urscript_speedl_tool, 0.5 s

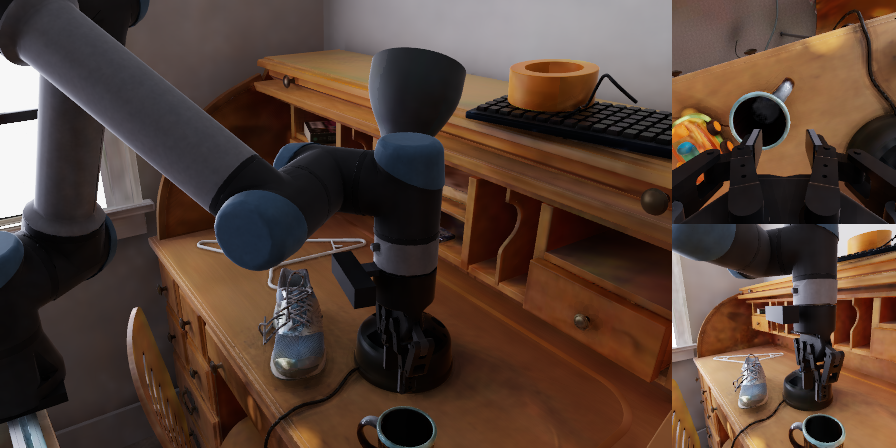R 82 465 581, 0 100 -1, -28 1 96, 40. Camera 622, 0 41 91, 100 0 0

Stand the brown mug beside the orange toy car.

speedl(in_tool([0.000, 0.000, -0.002, 0.00, 0.00, 0.00]), a=5)
rq_move(135)
